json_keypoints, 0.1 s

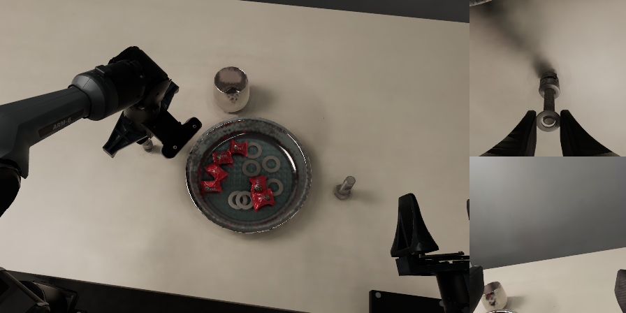R 180 -257 249, 98 20 4, 21 -93 -31, 100. L 323 194 72, 13 21 -97, -86 51 0, 18. Camera -13 -19 741, 42 6 -91, 13 -99 0
{"right": {"points": [62.9, -281.3, 243.5, 168.0, -201.4, 267.0, 192.6, -312.7, 230.0]}, "left": {"points": [306.9, 168.2, 188.4, 306.2, 203.2, 72.1, 338.9, 183.9, 72.3]}}

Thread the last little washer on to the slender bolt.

{"right": {"points": [62.9, -281.4, 243.7, 168.0, -201.5, 267.2, 192.6, -312.8, 230.2]}, "left": {"points": [306.7, 167.8, 185.0, 308.9, 202.3, 68.9, 336.5, 185.7, 69.0]}}
